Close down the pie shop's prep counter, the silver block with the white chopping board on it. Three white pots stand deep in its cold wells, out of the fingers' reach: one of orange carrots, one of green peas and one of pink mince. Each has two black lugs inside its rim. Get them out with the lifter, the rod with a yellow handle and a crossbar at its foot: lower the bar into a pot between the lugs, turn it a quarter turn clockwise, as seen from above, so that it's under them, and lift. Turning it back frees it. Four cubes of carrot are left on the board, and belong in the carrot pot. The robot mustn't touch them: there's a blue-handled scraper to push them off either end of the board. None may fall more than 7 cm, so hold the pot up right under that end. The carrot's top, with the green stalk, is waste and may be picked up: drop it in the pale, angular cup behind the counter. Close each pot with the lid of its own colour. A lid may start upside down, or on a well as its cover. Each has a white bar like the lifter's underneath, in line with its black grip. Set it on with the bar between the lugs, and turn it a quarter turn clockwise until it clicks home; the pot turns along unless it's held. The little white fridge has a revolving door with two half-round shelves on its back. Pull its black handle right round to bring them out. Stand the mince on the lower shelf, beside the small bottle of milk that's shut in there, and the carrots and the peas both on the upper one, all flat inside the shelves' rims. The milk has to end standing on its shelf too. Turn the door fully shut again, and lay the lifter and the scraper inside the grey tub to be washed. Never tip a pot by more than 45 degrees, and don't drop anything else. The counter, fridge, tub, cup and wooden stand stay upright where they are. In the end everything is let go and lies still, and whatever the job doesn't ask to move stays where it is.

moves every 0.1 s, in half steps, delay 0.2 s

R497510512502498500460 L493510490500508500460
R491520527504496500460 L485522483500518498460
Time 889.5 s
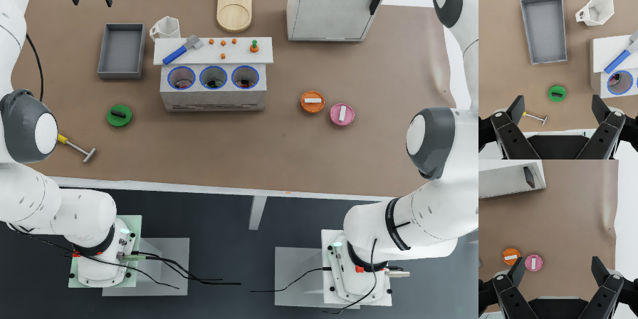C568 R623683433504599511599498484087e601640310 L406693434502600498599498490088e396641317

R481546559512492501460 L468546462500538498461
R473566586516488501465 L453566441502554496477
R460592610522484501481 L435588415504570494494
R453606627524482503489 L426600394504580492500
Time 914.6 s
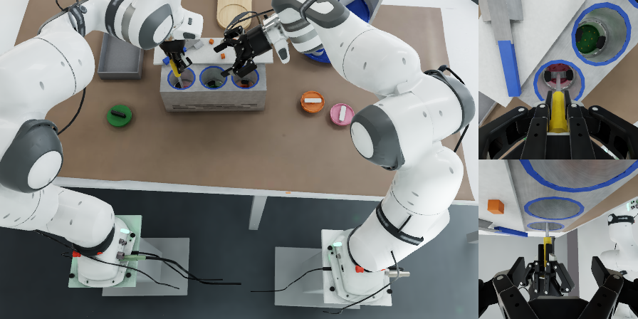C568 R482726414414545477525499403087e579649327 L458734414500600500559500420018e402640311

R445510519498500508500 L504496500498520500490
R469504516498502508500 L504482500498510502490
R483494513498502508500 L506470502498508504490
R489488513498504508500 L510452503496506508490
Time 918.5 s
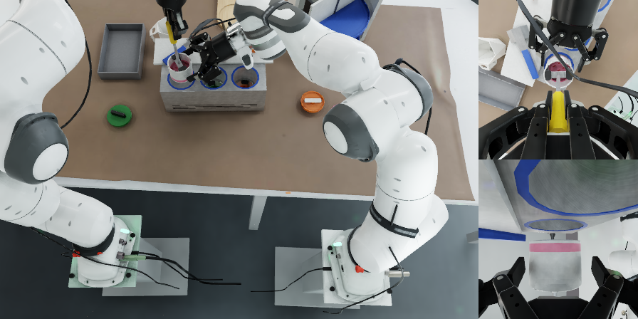C568 R458733413412541475527500404087e569657334 L460699416493600497543500410018e404641316

R490504505
R494502504
R496502504
R496502502
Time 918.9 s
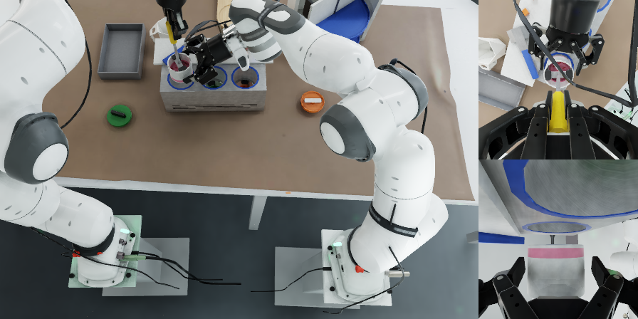C568 R456734413412541475527500404087e568658335 L460699416493600497543500410018e404641316

R496502502
R496502502
R496502502
R498502502500500500460
R498500502500500500460
R500500500500500500460
R502500500500500500460
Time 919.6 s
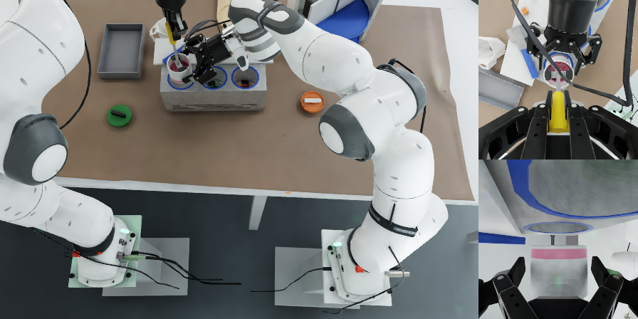C568 R455735414412541475527500404079e567659335 L460699415493600497543500410018e403641315

R502500500500500500460
R502500500500500500460
R502500500500500500460
hold
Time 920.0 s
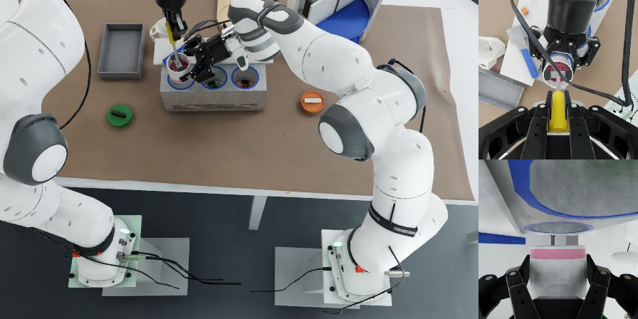C568 R455735414412540475527500404070e567659335 L460699415493600497543500410018e403641315

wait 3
L500502502500488500490
L500504502502474502490
L500508502504436502490
L500512502506406504490
L500514502508380504490
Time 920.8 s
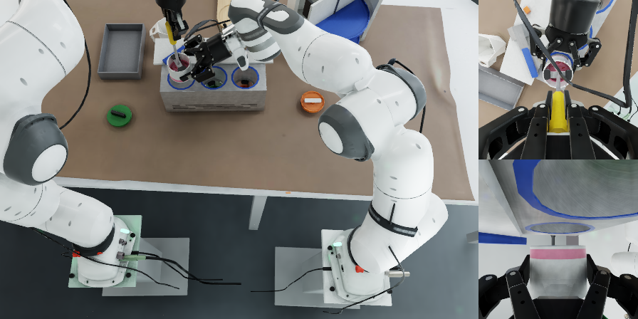C568 R456735414412541475527500404070e567659335 L460699415493600497549501413018e403641315

R500498496 L502514502510364503490
R500496498 L500512502510358505490
R500496498 L500508500510356505490
R502496498 L498506500508368504490
